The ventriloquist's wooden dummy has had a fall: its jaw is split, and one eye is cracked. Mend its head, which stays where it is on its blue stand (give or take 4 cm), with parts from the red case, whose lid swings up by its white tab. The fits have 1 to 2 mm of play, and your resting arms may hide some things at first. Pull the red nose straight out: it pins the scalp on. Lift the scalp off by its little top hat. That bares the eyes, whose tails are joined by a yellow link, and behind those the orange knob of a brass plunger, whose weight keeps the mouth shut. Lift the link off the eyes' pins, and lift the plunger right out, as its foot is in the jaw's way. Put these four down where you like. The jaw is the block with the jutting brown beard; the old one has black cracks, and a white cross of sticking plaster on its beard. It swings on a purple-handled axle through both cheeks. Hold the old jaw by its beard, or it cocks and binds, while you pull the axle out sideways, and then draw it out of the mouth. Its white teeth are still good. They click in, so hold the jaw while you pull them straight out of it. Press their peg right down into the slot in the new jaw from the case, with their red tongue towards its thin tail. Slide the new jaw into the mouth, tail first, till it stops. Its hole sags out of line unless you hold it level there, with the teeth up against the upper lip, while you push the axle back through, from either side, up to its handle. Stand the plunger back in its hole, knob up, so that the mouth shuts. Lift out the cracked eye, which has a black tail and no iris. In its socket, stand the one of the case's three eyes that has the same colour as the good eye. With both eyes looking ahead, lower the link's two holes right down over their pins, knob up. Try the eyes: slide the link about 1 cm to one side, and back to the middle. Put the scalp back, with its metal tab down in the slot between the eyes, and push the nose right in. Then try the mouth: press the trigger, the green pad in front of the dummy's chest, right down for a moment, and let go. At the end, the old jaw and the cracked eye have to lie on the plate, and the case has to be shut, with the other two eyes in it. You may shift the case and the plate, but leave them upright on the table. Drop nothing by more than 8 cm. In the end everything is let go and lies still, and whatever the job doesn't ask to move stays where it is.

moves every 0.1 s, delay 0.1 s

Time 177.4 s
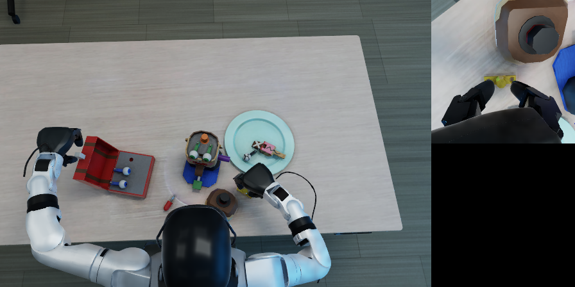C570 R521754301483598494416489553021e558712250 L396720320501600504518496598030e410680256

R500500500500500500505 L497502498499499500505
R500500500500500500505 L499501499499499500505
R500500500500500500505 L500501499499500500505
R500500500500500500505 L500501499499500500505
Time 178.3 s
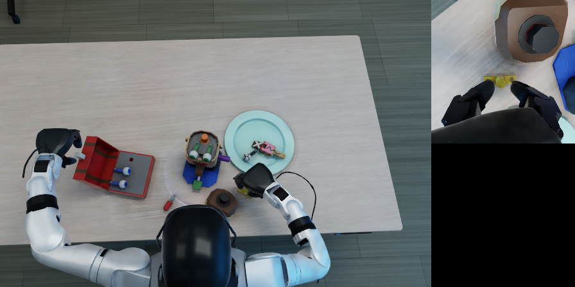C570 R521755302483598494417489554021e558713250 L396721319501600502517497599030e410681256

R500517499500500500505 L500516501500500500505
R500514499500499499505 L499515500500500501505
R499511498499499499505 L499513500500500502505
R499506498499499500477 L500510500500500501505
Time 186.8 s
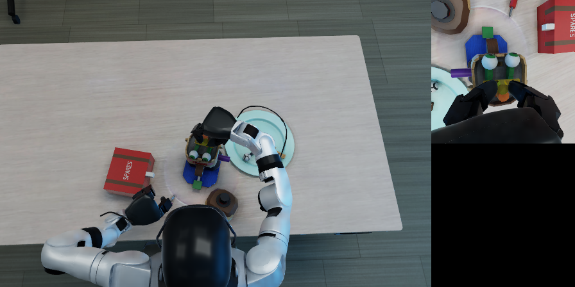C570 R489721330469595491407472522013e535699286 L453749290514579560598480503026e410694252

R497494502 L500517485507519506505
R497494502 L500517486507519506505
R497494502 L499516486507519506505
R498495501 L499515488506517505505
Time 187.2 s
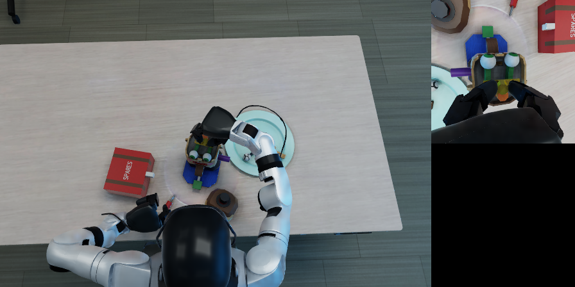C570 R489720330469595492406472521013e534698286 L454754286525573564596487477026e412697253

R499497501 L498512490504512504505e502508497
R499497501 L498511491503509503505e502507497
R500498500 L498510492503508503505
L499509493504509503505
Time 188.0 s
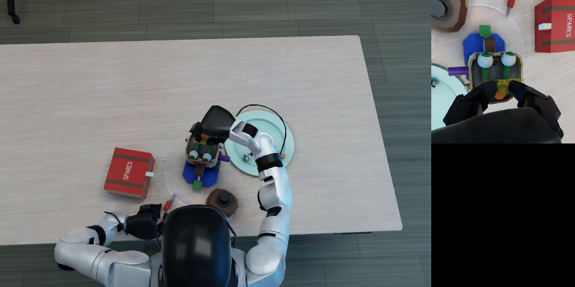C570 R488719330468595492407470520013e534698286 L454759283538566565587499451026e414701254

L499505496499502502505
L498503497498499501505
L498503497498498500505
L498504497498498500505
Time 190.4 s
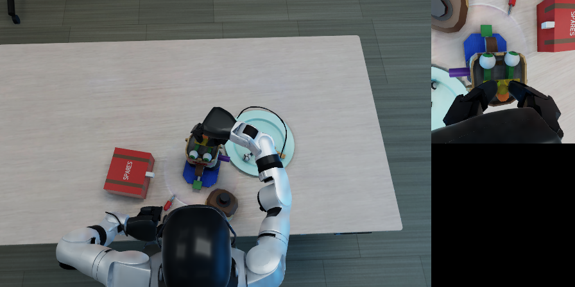C570 R489722330468594492407471522013e534699286 L454760281538567564586499449026e414702254

R502502499499500497490 L500500500500500500505
R501503500499500497490 L500500500500500500505
R500503500498501495490 L500500500500500500505
R499503500498501493490 L500500500500500500505
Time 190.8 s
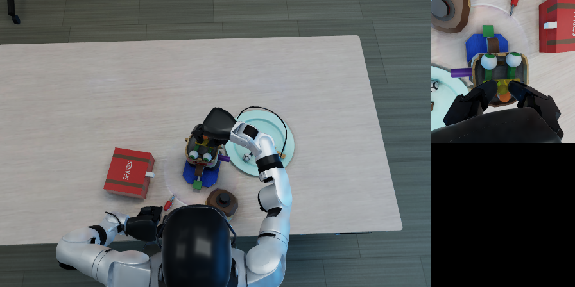C570 R490722330471595491406473522013e534699286 L454760281538567564586499449026e414702254

R497503500498500491490 L500500500500500500505
R496503500498499489490 L500500500500500500505
R496505500498499489490 L500500500500500500505
R498508500497500488490 L500500500500500500505
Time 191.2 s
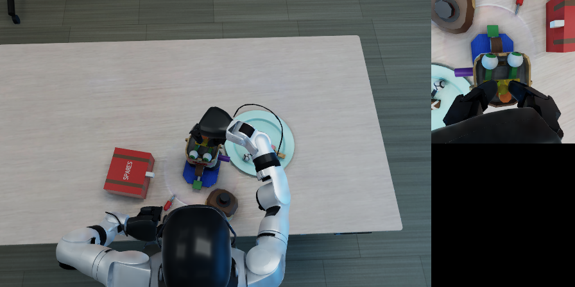C570 R489723330481598489404484522013e533698286 L454760281538567564586499449026e414702254

R499506500498500492490 L500500500500500500505
R499504501499500495490 L500500500500500500505
R500502500 L500500500500500500505
L500500500500500500505
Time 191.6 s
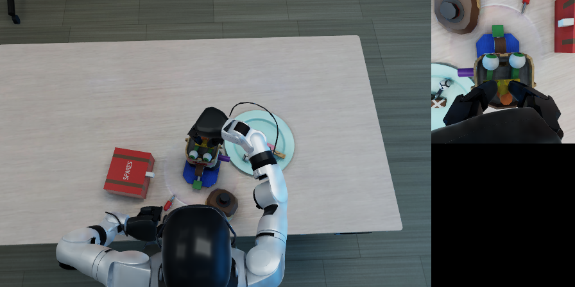C570 R488724330487598487403490523013e531697287 L454760281538567564586499449026e414702254

L500500500500500500505
L500500500500500500505
L500500500500500500505
L500500500500500500505
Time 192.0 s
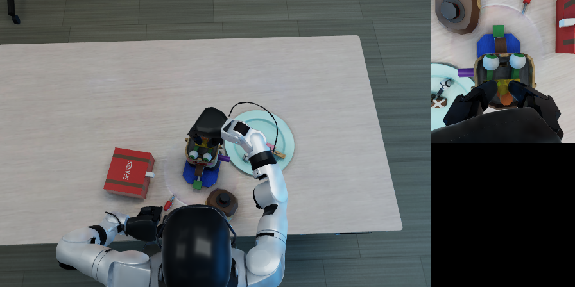C570 R488724330488598487403491523013e531697287 L454760281538567564586499449026e414702254

L500500500500500500505
R497500501500500501490 L502502503500500500505
R494500502 L503504507500500501505
R491500503 L506507512500500501505
R490500502 L507508516500500500505
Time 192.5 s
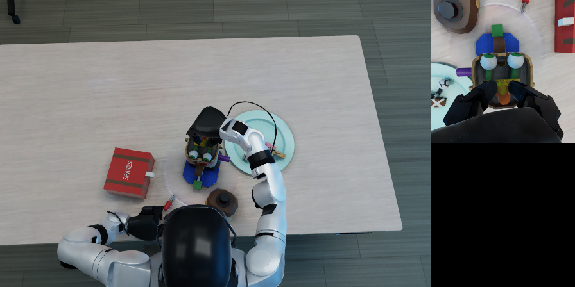C570 R486724331488598487403491523013e529696288 L456761283539567564586500448026e416703255

R493501501 L505506513500499500505
R495500501 L503504512500499501505
R495500501 L504504511500499500505
R495500500 L504503509500499500505
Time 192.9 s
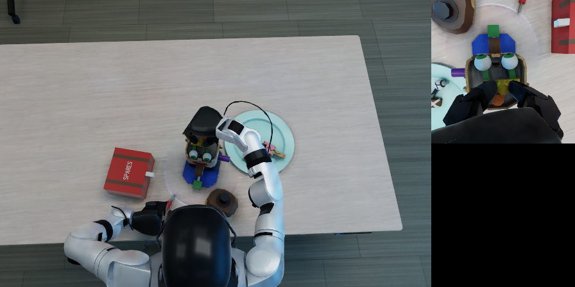C570 R484724331488598487403491522013e528696288 L458763286538567563586500449026e417705257

R497500500 L502502507500499500505e505501509
L501501508500499500505e505499510
L500502505500499500472
L500502501500499500472
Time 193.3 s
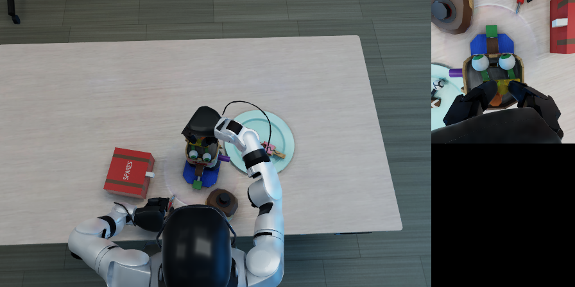C570 R484724331488598487403491523013e528696288 L458763289538567564586499449020e419706259

L500501501500500500482
L500501501500500500488
L500501501499500501488
L500501501499500501488
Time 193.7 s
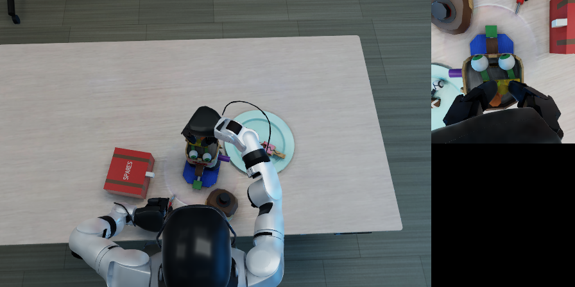C570 R484724331487598487403491522013e528696288 L458763289539567564586500449015e419706260

R502501500
R505500500 L500500500
R508500500
R509500500
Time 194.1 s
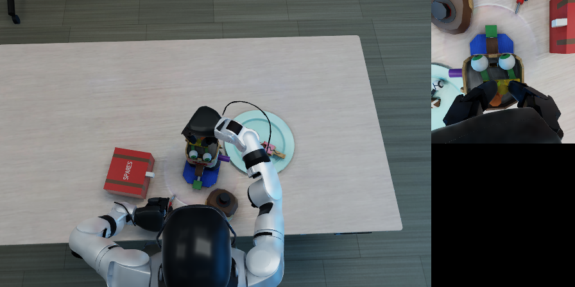C570 R484724331487598488403490522013e528696288 L458763289538567564586500449015e419706260

R509499500
R507499500
R505499500
R504499500
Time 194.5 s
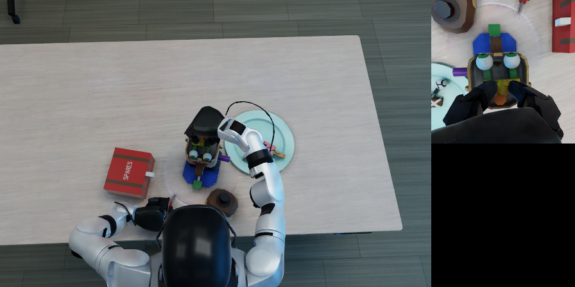C570 R486724331487598488403490523013e529696288 L458763289538567563586500449015e419706260

R503499500
R503499500
R502499500
hold
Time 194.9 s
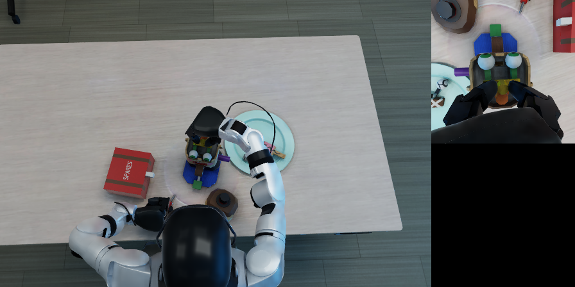C570 R487724331487598487403490523013e530696288 L458763289538567563586500449015e419706260

hold
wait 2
R500500500500501500515
R500500500500501500515
R499500500500500500512
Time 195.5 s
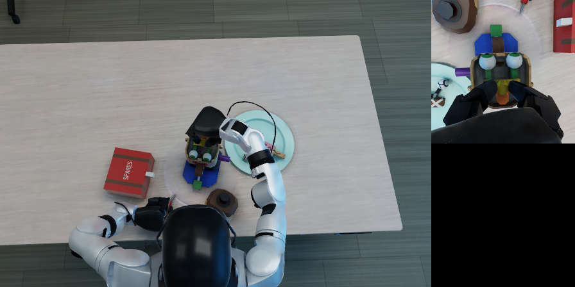C570 R487724330487598487403490523015e530696288 L458763289538567563586500449015e419706260

R500500501500500500508
R500500501500500500507
R498499500500499501506
R498500500500500500506
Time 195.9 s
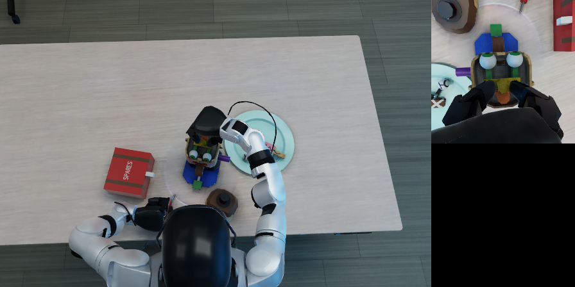C570 R487724331487598487403490524018e530696288 L458763289538567563586500449015e419706260

R499492500500500500506
R499484499500500500505
R500476498499501500505
R501472498499502501505
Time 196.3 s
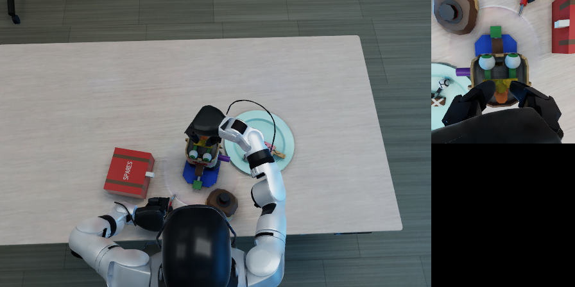C570 R487720330487598487403491523018e531696287 L458763289538567563586500449015e419706260

R502479489497503501505
R503487481496503500505
R509499474495504500505
R516506471495505500505
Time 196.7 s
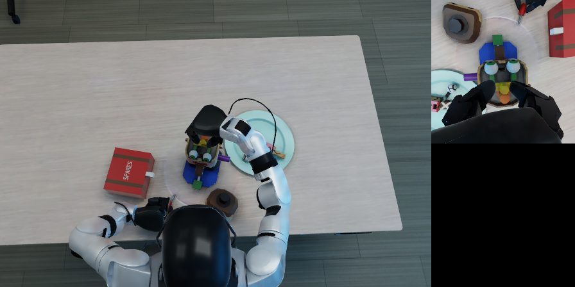C570 R488716324488598482404493526018e535699285 L458763289538567563586500449015e419706260

R517507475496505501505
R518508477496505501506
R522512478495505500506
R524515479495505500506
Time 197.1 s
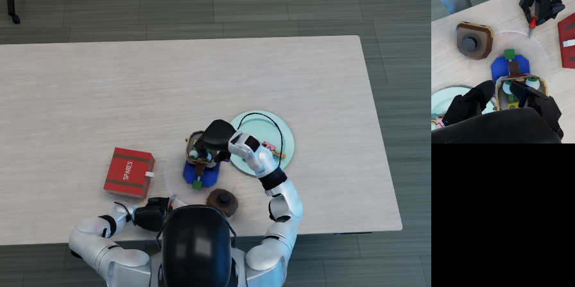C570 R496721315487596476406495533019e544705278 L458763289538567563586500449015e419706260

R520518479495505500513
R517522478495506500513
R515523479496506500511
R510522481497505500515
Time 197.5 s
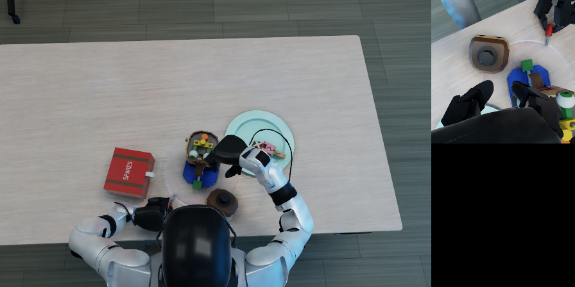C570 R502730306485594468408498539026e550710269 L458763289538567563586500449015e419706260

R506520484497505499514
R504519487497505499511
R504516489498504499509
R503514491498503499507
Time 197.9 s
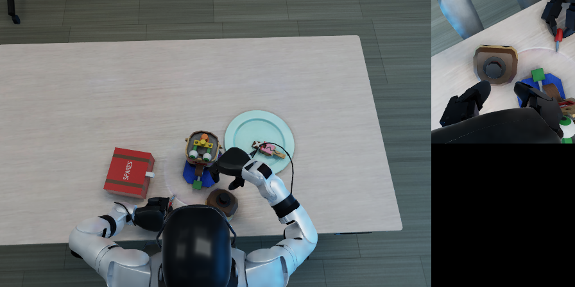C570 R503735301483592466410499543032e552712263 L458763289538567563586500449015e419706260

R503511492499502499513
R504510492499502498512
R504510492498502498511
R504509493498502498508
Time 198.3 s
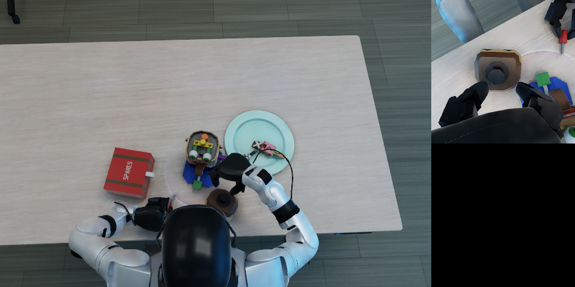C570 R503738298483592465410500544038e553713261 L458763289538567563586500449015e419706260

R504509493498502499507
R504509492498502499506
R504508494499501498506
R504505497500501498506
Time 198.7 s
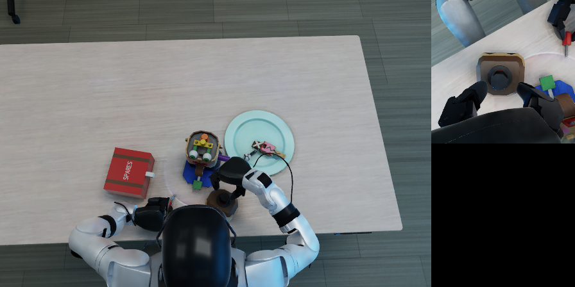C570 R504739296482591464411501545040e553714259 L458763289538567563586500449015e419706260

R504504499500501498506
R504504498499501499505
R504504498499501499505
R504504498499501499505
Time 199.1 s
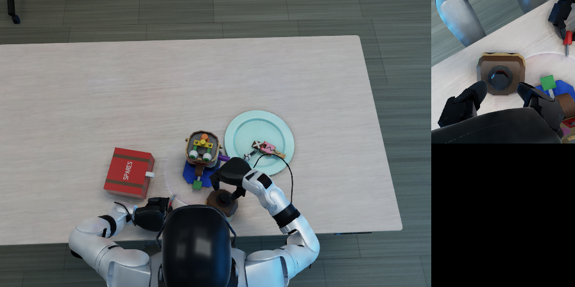C570 R504740296483592464411501546040e553714258 L458763289538567563586500449015e419706260

R502503499500501499505
R502501500500500499505
R501501500500500499505
R500500500500500500505
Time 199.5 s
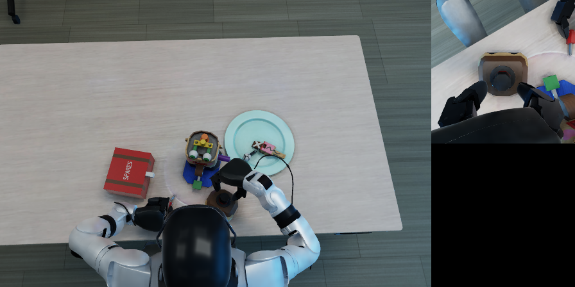C570 R505740296483592464411502546040e554714258 L458763289538567563586500449015e419706260

R500500500500500500505
R500500500500500500505
R500503499500500500505
R499506498500500500505
R498510497500500500505
R497511496499500500505
R496511496499499500505
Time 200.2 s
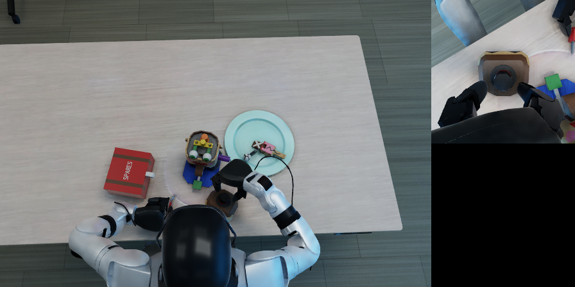C570 R505743296484592464412503547040e553715257 L458763289538567563586500449015e419706260

R497508497500499501505
R497508497500499501505
R497508496499500500505
R497508496499500500505
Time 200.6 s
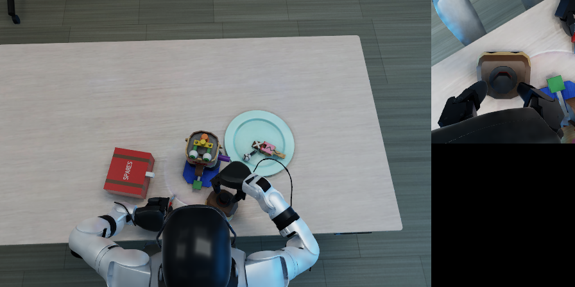C570 R505745295484592464412503547040e553715256 L458763289538567563586500449015e419706260

R497507497499500500505
R497506497500499501505
R497504497500499501460
R498503497500499501460
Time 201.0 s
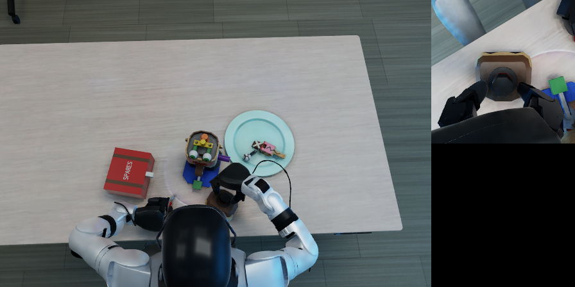C570 R504747294484592464412502547031e553716256 L458763289538567563586500449015e419706260

R498502498499499500472
R498502498499500500477
R498502498499500500477
R498501498499500500477
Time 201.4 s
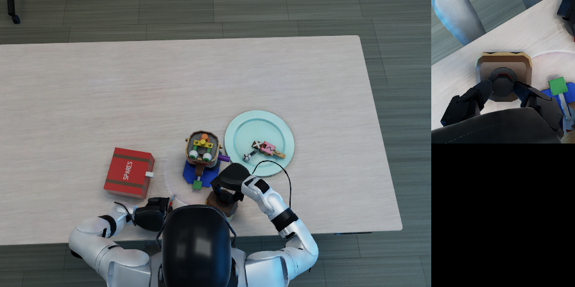C570 R504747295484592464412502547027e553716256 L458763289538567563586500449015e419706260

R498501498
R498502498
R498501498
R499501498
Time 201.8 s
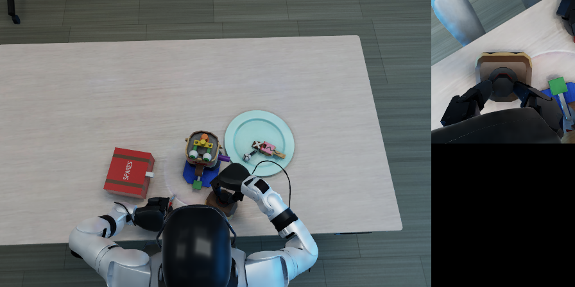C570 R504747294484592464412502547027e553716256 L458763289538567563586500449015e419706260

R499501498
R499501498
R499501498
R499501498
R499492498
R499483498
R501467502502498500490
R504455508505497500490
R508446516507495499490
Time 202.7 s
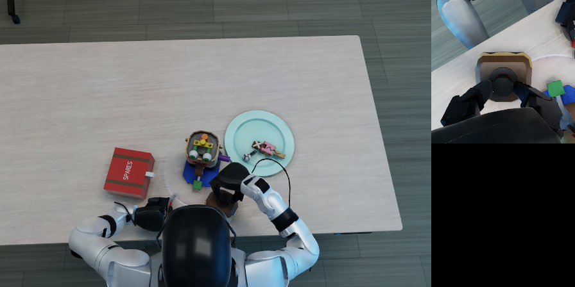C570 R504739294486592464410504544027e553713259 L458763289538567563586500449015e419706260

R510442522507494499490
R512442528507494498490
R511444530506494498490
R506446532506494498490
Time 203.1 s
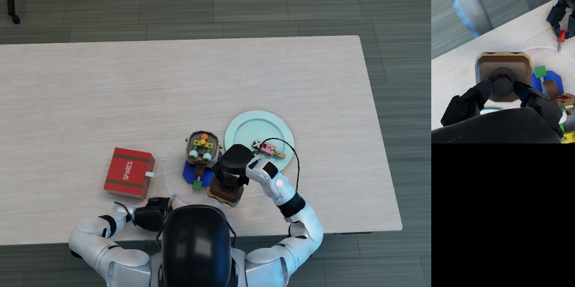C570 R507719304492596472407502537027e553705269 L458763289538567563586500449015e419706260

R501447533506494499490
R489453534506494499490
R480459534505494498490
R475470532504495497490
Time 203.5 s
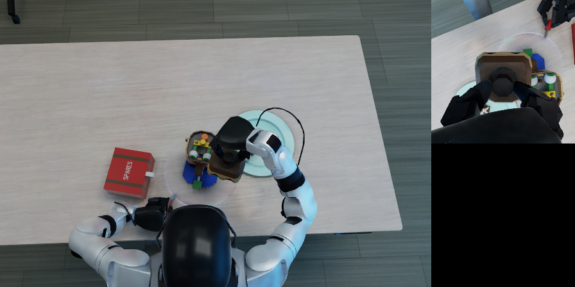C570 R502700316495598481404500528027e546695281 L458763289538567563586500449015e419706260

R476481529503497497490
R476486527503497497490
R475494526505497498490
R476501524505497499490
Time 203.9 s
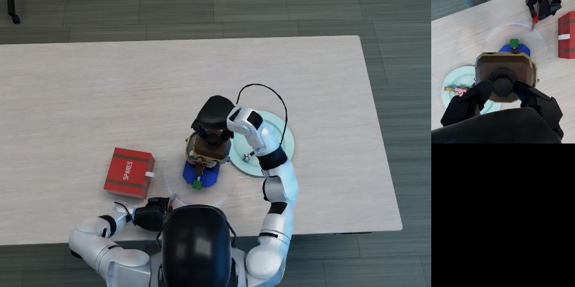C570 R492695325499599485403503523027e534687289 L458763289538567563586500449015e419706260

R485504517504498499490
R492508510503499499490
R497511506503499500490
R496512504504498501490
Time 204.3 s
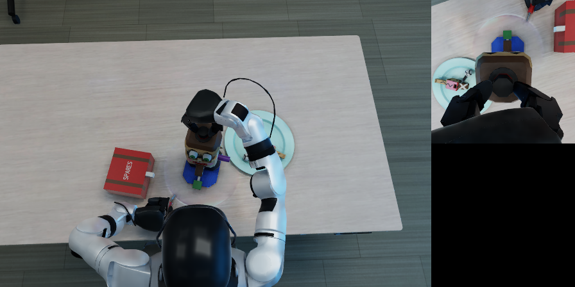C570 R488700329502599487402504521027e528685290 L458763289538567563586500449015e419706260

R496509503504498501490
R496503502503499501490
R497500502
R497500501
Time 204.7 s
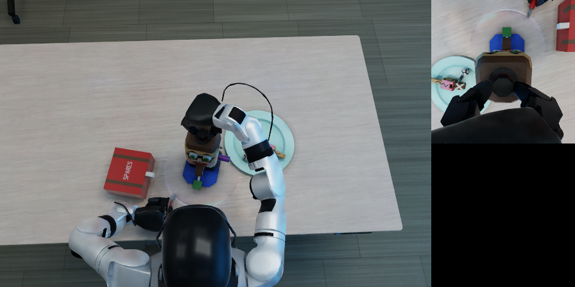C570 R487705330502599488402505521027e528687290 L458763289538567563586500449015e419706260

R498502501
R498502501
R498501501
R498501501
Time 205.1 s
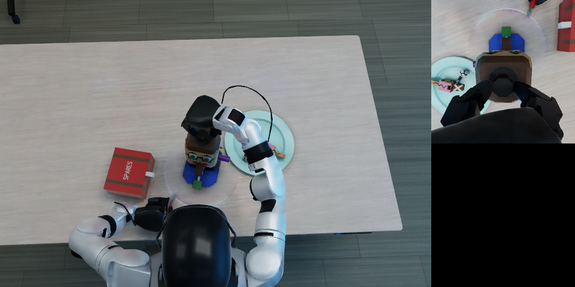C570 R487708330502599488402504521027e528688290 L458763289538567563586500449015e419706260

R498498501
R499496501
R498494501
R498494501
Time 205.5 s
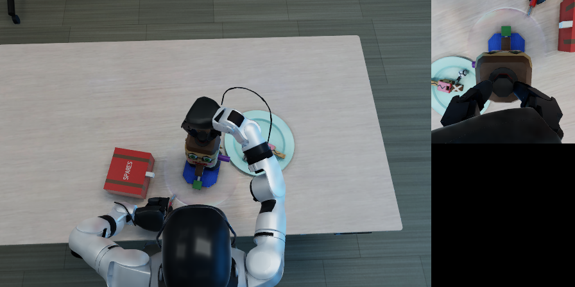C570 R487709330502599489402504521027e528689290 L458763289538567563586500449015e419706260

R498494501
R498494501
R499494501
R499495501
R499496501
R500497501
hold
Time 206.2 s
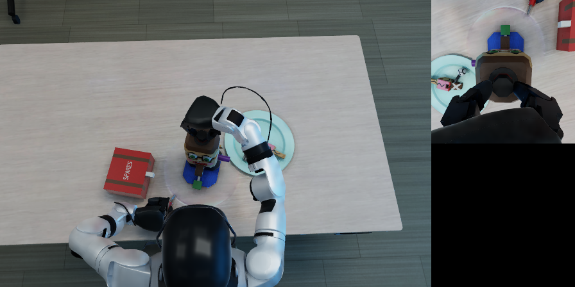C570 R487708330502599490402504520027e528688290 L458763289538567563586500449015e419706260

hold
hold
R500503500
R500506500
R501508500
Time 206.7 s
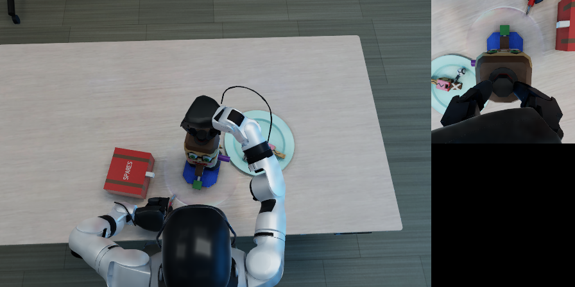C570 R486708330500600490402502520027e528689290 L458763289538567563586500449015e419706260

R502508500
R501507500
R501507500
R501508500
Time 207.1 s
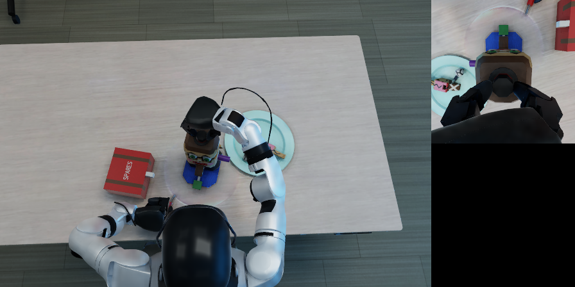C570 R486709330500600490402502520027e529689290 L458763289538567563586500449015e419706260

R501509500
R501509500
R501509499
R501509499
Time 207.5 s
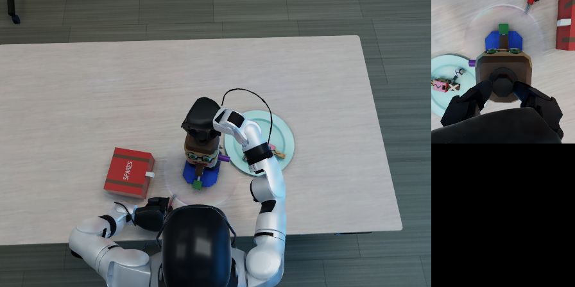C570 R487711330500600490402502520027e529690289 L458763289538567563586500449015e419706260

R500510499
R500511500
R500511500
R500510500
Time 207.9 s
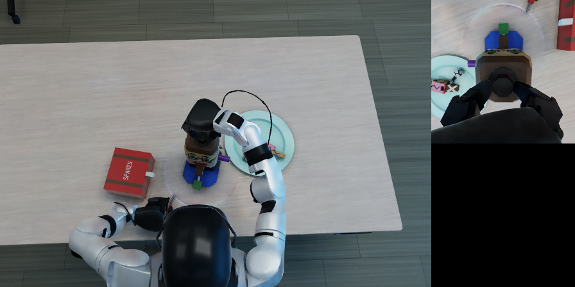C570 R487713331500600491402502520027e529691289 L458763289538567563586500449015e419706260

R500510499
R500509499
R500509499
R500508499
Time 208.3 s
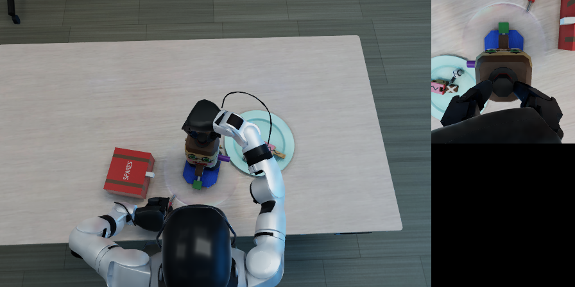C570 R487714331500600491402502520027e529691289 L458763289538567563586500449015e419706260

R500507499
R500506499
R500505499
R500505499
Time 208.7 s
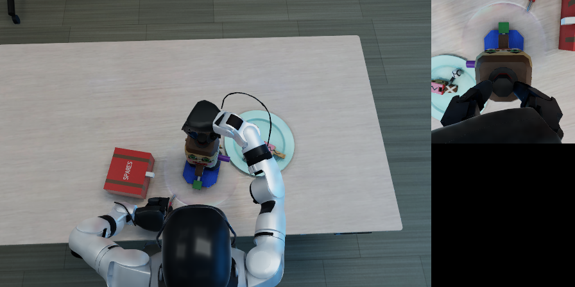C570 R487715331500600491402502520027e529692289 L458763289538567563586500449015e419705260

R500504499
R500504499
R500500500500500500490
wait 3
R500500500500500500519 L500495500
R500500500500500500519 L501491501
R500491500500500500517 L502485501
R500482500500500500511 L506481502502501498490
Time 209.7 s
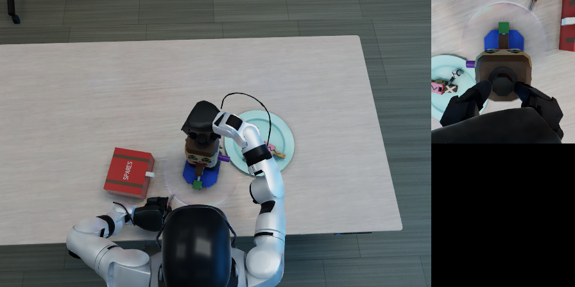C570 R487715331501600491402503520033e529691289 L457762289536569563587500451015e418703260

R504476497500500500509 L506483502502501498490
R509476495500500501507 L506486501501502498490
R522481490500500501506 L505491502501502498490
R530487486500500501506 L504494501
